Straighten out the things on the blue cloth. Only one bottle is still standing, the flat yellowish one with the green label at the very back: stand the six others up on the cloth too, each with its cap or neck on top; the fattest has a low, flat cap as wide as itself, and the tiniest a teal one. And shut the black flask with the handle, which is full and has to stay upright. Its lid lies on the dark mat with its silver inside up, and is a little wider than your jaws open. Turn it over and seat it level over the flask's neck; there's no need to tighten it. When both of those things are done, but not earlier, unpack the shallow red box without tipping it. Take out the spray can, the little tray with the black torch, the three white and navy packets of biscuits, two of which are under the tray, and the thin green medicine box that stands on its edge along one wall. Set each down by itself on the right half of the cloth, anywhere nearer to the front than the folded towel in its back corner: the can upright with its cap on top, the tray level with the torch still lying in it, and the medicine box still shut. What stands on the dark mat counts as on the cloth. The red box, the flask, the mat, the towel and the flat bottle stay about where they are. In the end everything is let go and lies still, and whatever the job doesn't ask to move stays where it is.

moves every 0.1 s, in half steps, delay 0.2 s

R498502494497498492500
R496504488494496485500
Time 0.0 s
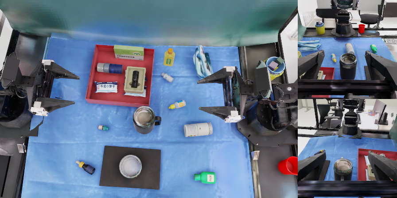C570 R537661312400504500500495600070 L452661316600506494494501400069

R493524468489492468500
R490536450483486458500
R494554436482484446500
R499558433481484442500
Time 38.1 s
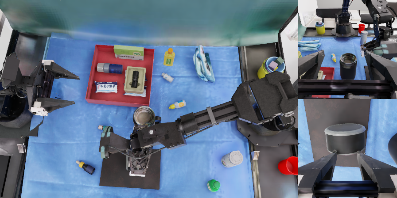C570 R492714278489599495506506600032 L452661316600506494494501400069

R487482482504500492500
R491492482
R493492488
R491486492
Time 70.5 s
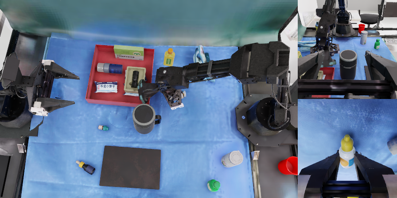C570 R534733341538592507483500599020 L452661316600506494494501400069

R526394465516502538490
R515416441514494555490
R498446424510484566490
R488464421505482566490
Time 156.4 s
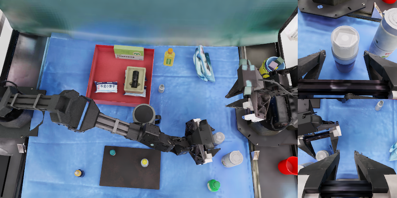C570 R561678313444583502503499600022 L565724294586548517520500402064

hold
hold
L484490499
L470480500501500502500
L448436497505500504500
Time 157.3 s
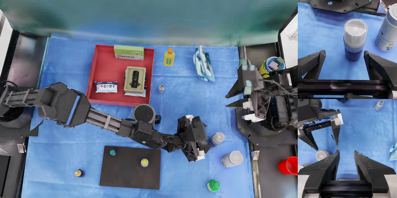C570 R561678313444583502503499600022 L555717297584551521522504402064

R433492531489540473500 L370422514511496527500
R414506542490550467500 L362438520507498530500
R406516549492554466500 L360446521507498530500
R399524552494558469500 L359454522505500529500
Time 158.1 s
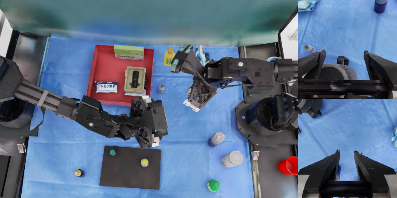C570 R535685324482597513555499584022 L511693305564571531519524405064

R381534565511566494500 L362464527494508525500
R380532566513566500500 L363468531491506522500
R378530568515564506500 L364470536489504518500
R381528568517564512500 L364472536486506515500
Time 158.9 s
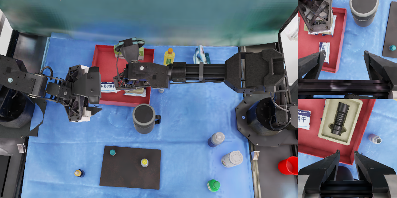C570 R492706342504595530598490517022 L463676317551584517506517402064

R452514546512530516500 L378512505481512502500
R475502537507518512500 L406530496484510502500
R490490530506510511500 L428540492487508502500
R495472524504504509500 L459542489491506504500
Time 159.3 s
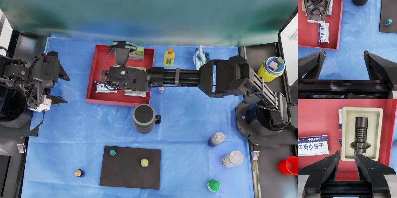C570 R482716348506593535600496493022 L440673320554584506499507400064

R499468518503502508500 L478538491494504505500
R503468518504502505500 L494530495496502508500
R503468518504502505500 L500522497498502507500
R503468518 L503518498498500507500
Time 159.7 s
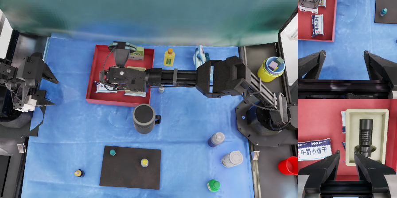C570 R480718349504593536600499492022 L432677319555583500496503400064

R502468516 L505520496499500508500
R502468513 L505518496499500508500
R502472509 L505518496499502508500
R501474504 L503516498499502506500
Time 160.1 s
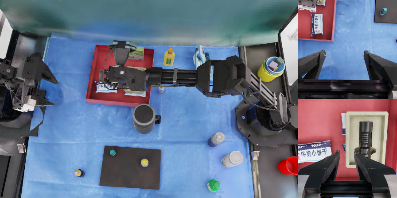C570 R480718351504593537600499491022 L431677319555583500497502400064

R501484502 L503510498
R502494499 L502506499
hold
hold
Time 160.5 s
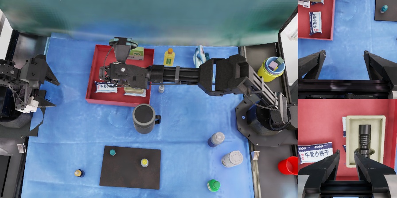C570 R480714352503593537600501491022 L432679319553585500496502400064

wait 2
R500516507
R500528513
R502538519
R503548520
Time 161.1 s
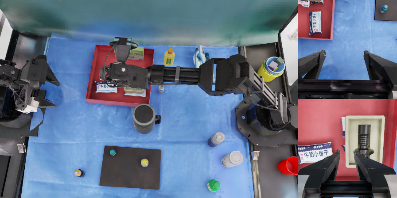C570 R481715352503593537600501491022 L432679319553585499496502400064

R502548519
R502550513
R503546508
R502542506
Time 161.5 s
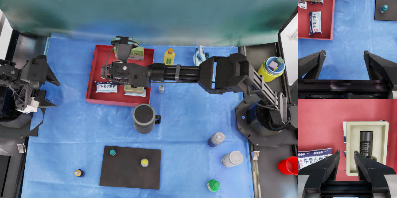C570 R481718355501593538600503491022 L432679319553585499496502400064

R502534503
R504532502
R504528502
R502526503
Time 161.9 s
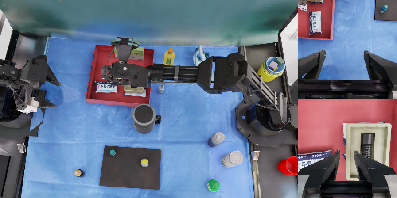C570 R481721356501593538600503491022 L432679319553585499496502400064

R504526502
R504526502
R501520502
R501512502
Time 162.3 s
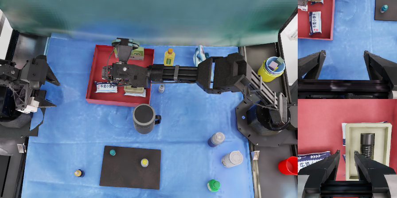C570 R481722356502593538600502491022 L432679319553585499496502400064

R500504500
hold
hold
R499500498500500500478
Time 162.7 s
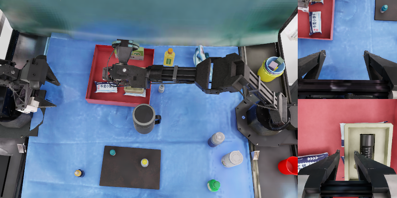C570 R481724356503593537600501491022 L432679319553585499496502400064

R499500498500500500478
R500500500500500500492
hold
hold
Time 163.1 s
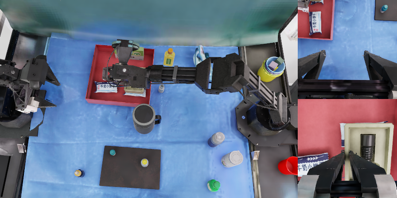C570 R481724356503593537600500491006 L432679319553585499496502400064

hold
R500480500
R504462502
R513422498
R518382491500500507496
R557380476502504509496
R598408463500506507496
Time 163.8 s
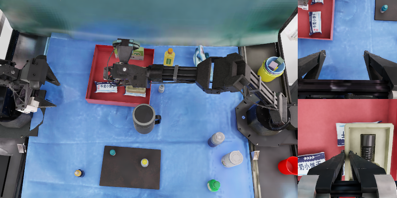C570 R483720355506593537599498490006 L432679319553585499496502400064

R626448454500508503496
R631472448498508501496
R634486446500506500496
R637492446500506500496
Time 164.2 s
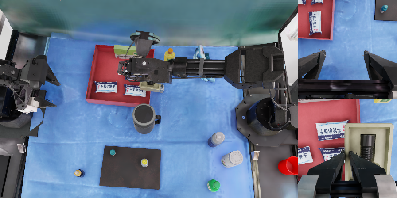C570 R500707351506593536599500483006 L432679319553585499496502400064

R637496446499506498496
R640500446500508497496
R638510448500508497496
R637520446499508498496
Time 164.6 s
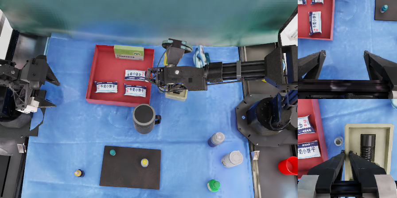C570 R524705342508593536597500477006 L432679319553585499496502400064

R631546451499506498496
R626566457500506497496
R599586468
R573594480501500494496
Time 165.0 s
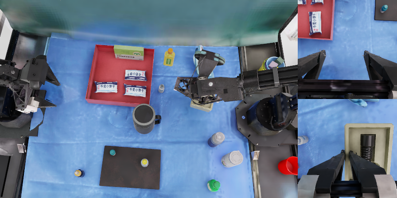C570 R547709334509593535595502470006 L432679319553585499496502400064

R544586489
R531576494502498493496
R522558496501496492496
R516542495500496493496
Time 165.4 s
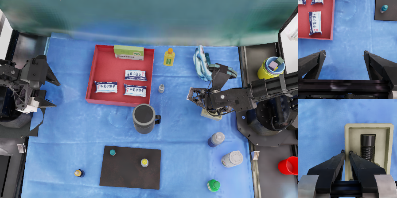C570 R558722331509593535595503468006 L432679319553585499496502400064

R515528496500498493496
R515520496500498493496
R516514498501498492496
R516512498501498492496
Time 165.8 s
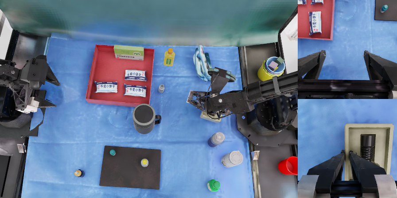C570 R558727330508593535595503468006 L432679319553585499496502400064

R516512498501498492496
R516512498501498492496
R513510498501498494496
R509506498
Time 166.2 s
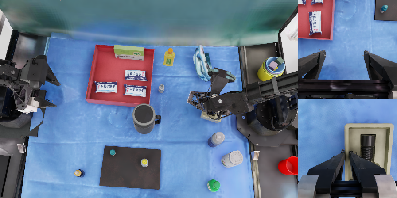C570 R559728330509593535595502469006 L432679319553585499496502400064

R503502500
hold
hold
hold
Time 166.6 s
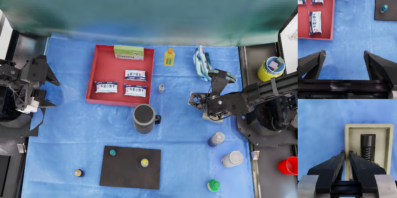C570 R560729330511593536595500470006 L432679319553585499496502400064

R500504500
R500506500
R500508500
R500508500
R500508500
R500506500
R500500500
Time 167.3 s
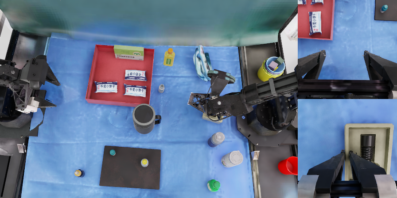C570 R560730330511593536595500470006 L432679319553585499496502400064

hold
R500498500
hold
R499500498500500500517
R499500498500500500517
R499500498500500500512
hold
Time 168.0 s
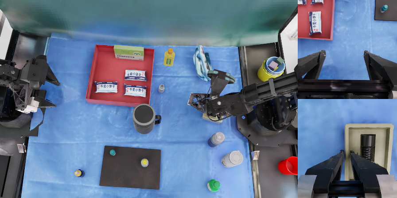C570 R560730330511593536595500470015 L432679319553585499496502400064

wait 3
R495478494
R493456490498498501500
R452438489491480502500
R411430492482466503500
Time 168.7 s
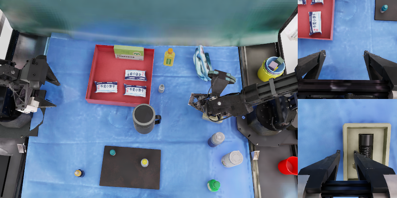C570 R561729330512593536595499469021 L432679319553585499496502400064

R382434504479456506500
R373442518479452506500
R369450529483448508500
R367454536484446509500
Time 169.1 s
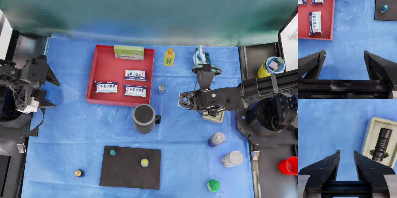C570 R546718328505596528600496494021 L432679319553585499496502400064

R365460540488442511500
R366466542491440512500
R367472540492438513500
R366476539495436514500
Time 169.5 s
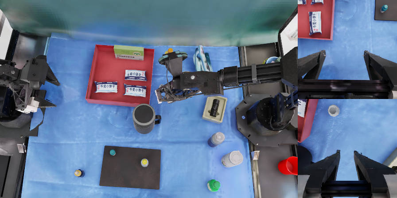C570 R524713333495598519595499533021 L432679319553585499496502400064

R367480540499438516500
R369484539500438517500
R372488540503438518500
R372488540506438521500
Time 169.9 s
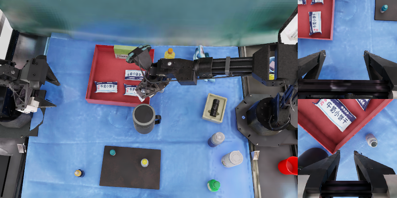C570 R503712338485598511572503569021 L432679319553585499496502400064

R376492539507438522500
R379494539508438524500
R387496540511444524500
R397496540511450524500
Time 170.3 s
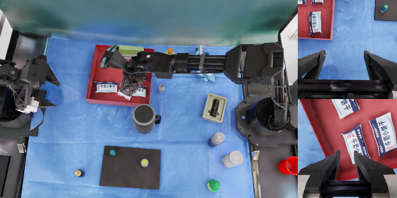C570 R483716342476597504536505593021 L432679319553585499496502400064

R414500532510460523500
R429500529509472521500
R453496523505486516500
R469488521502496513500
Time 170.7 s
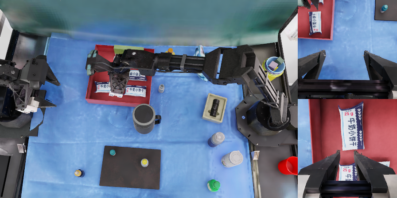C570 R468722346468595500504502600021 L432679319553585499496502400064

R479476519501500512500
R482468519501502512500
R483462518502502513500
R483462518502502513500
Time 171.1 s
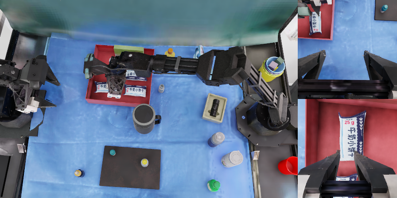C570 R465727347467594498499501600021 L432679319553585499496502400064

R485460516503502510500
R486462515502502509500
R488466514502502509500
R493472510500502507500
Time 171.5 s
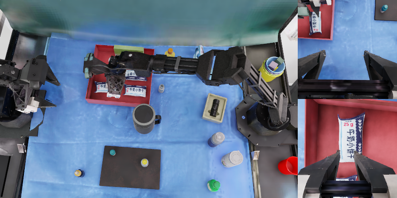C570 R464726347465594499499501600021 L432679319553585499496502400064

R494474505502502506500
R496478501
R496484498
R498492497
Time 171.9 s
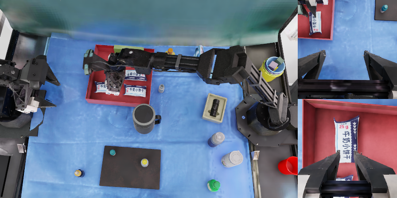C570 R463724349463593500500500600021 L432679319553585499496502400064

R499496498
hold
hold
hold
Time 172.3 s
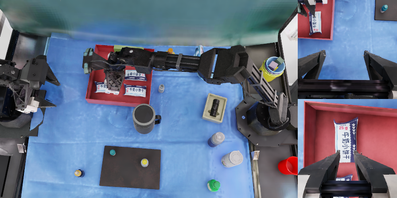C570 R463722349462593500500500600021 L432679319553585499496502400064

hold
R499500498500500500535
R499500498500500500535
R499500498500498500521
hold
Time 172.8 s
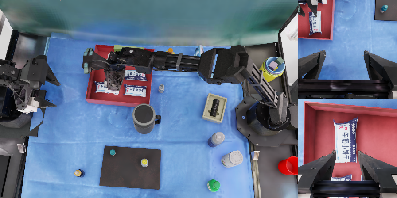C570 R463722349462593500500500600044 L432679319553585499496502400064

hold
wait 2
R493514498500496500500
R488528497500494500500
R485546496
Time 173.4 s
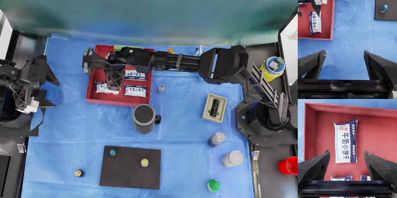C570 R463722349462592500500500600056 L432679319553585499496502400064

R485564496
R486564495
R488556494
R494548495
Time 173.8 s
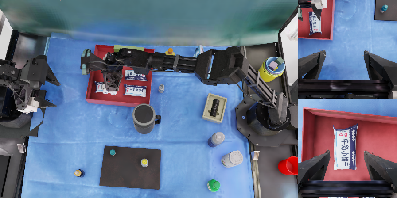C570 R460725350460592500498499600056 L432679319553585499496502400064

R496542495
R499534496
R501532494
R501528494
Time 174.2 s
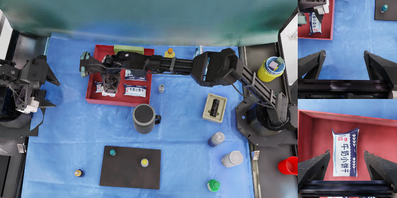C570 R458729350460592500498499600056 L432679319553585499496502400064

R504528495
R502526496
R504528495
R505522496
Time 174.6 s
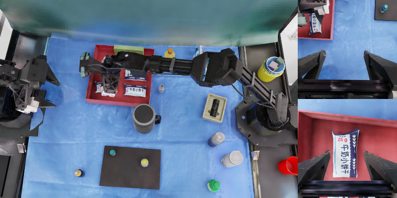C570 R458729349460592500498499600056 L432679319553585499496502400064

R502512499
R502506499
R503506498
hold
